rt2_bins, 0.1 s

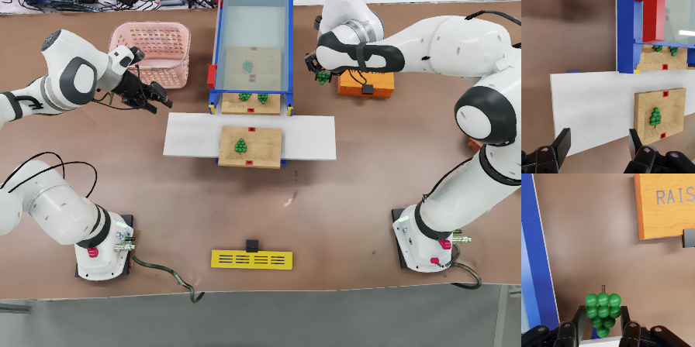R 456 -210 226, 1 2 -100, -19 -98 -2, 40. L 328 300 268, -3 -53 -85, -5 -85 53, 66. Camera -304 -4 1267, 38 1 -93, -2 -100 -1

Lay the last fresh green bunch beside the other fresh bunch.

0 106 155 127 128 128 132 138 128 128 128 128 128 128 65
